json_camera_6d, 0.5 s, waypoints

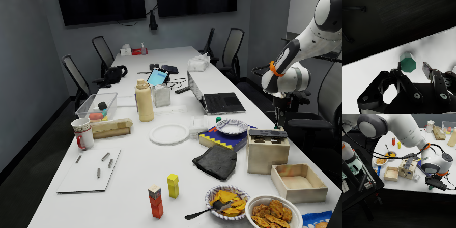R 528 64 1133, 8 91 41, -30 41 -86, 53. Camera 625, -8 -90 -42
{"arm": {"position": [0.528, 0.064, 1.133], "rotation": [0.951, 0.050, -0.305, -0.298, 0.412, -0.861], "gripper": 0.053}}

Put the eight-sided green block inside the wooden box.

{"arm": {"position": [0.530, 0.078, 1.147], "rotation": [0.953, 0.050, -0.300, -0.292, 0.426, -0.857], "gripper": 0.053}}
